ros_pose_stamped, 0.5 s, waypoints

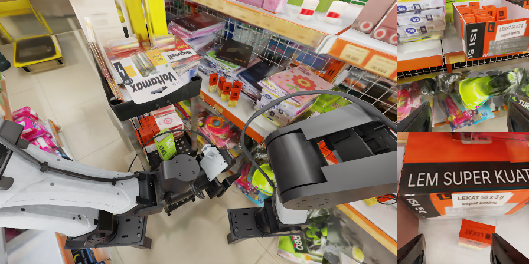R 53 -559 143, 41 -67 -62, -85 -53 2, 53. L 122 -120 131, 43 -87 -25, -90 -44 -1, 65. Camera -83 -7 546, 62 -6 -78, -5 -100 3
right_pose: {position: {x: 0.0535, y: -0.5594, z: 0.1431}, orientation: {x: 0.790, y: -0.431, z: 0.377, w: 0.219}}
right_gripper: {position: 0.0534}
left_pose: {position: {x: 0.1222, y: -0.1199, z: 0.1310}, orientation: {x: 0.670, y: -0.422, z: 0.521, w: 0.318}}
left_gripper: {position: 0.0650}

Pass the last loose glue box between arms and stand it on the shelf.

right_pose: {position: {x: 0.0450, y: -0.5823, z: 0.1453}, orientation: {x: 0.769, y: -0.476, z: 0.347, w: 0.250}}
right_gripper: {position: 0.0544}
left_pose: {position: {x: 0.1222, y: -0.1199, z: 0.1310}, orientation: {x: 0.670, y: -0.423, z: 0.520, w: 0.319}}
left_gripper: {position: 0.0661}
